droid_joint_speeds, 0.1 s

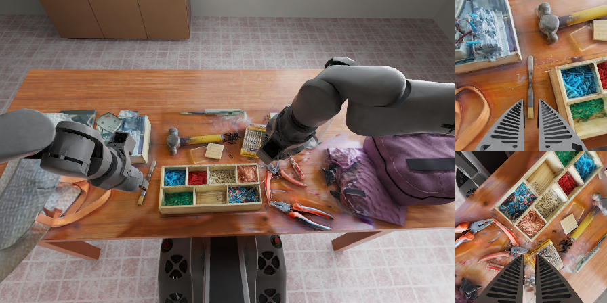R joints 19 -49 -118 -112 1 -19 58, 543 -131 145, 24 8 -97, 69 69 22, 21. L joints -10 64 117 -108 -131 42 44, 486 252 57, 21 -3 -98, -18 -98 -1, 27. Camera 188 22 742, 52 -5 -85, -4 -100 3

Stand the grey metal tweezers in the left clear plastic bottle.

[-0.11, 0.00, 0.07, 0.32, 0.21, 0.35, 0.06, 0.82, 0.00, 0.00, 0.00, 0.00, 0.00, 0.00, 0.00, 0.78]
